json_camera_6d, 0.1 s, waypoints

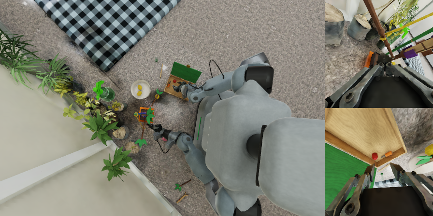R 102 -185 1173, -33 -36 87, -84 53 -11, 46. L -104 116 1066, -82 -33 47, -1 -81 -59, 0. Camera 1251, -1 -6 -100
{"right": {"position": [0.102, -0.185, 1.173], "rotation": [0.423, 0.771, 0.476, -0.842, 0.528, -0.107], "gripper": 0.046}, "left": {"position": [-0.104, 0.116, 1.066], "rotation": [-0.571, 0.493, -0.656, -0.014, -0.805, -0.593], "gripper": 0.000}}

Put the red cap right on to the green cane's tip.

{"right": {"position": [0.108, -0.190, 1.183], "rotation": [0.400, 0.791, 0.462, -0.875, 0.480, -0.065], "gripper": 0.047}, "left": {"position": [-0.104, 0.116, 1.067], "rotation": [-0.570, 0.497, -0.655, -0.018, -0.804, -0.594], "gripper": 0.000}}
